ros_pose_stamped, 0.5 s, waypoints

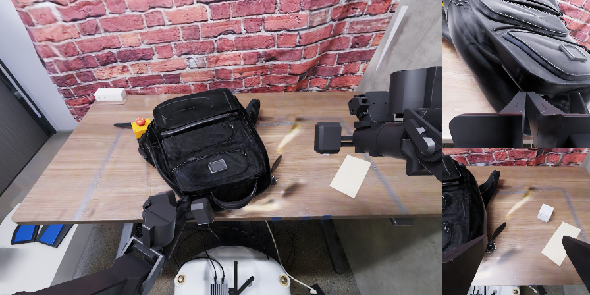R 355 -251 293, 77 -1 -64, 0 -100 1, 86. L 311 132 99, 92 -19 -35, -6 -93 36, 0. Camera 0 30 625, 70 1 -72, 0 -100 -1
right_pose: {position: {x: 0.3551, y: -0.2511, z: 0.2932}, orientation: {x: 0.905, y: 0.002, z: 0.426, w: 0.006}}
right_gripper: {position: 0.0860}
left_pose: {position: {x: 0.3106, y: 0.1323, z: 0.0989}, orientation: {x: 0.819, y: 0.076, z: 0.543, w: 0.169}}
left_gripper: {position: 0.0000}

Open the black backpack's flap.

left_pose: {position: {x: 0.3379, y: 0.1347, z: 0.1542}, orientation: {x: 0.814, y: 0.075, z: 0.550, w: 0.168}}
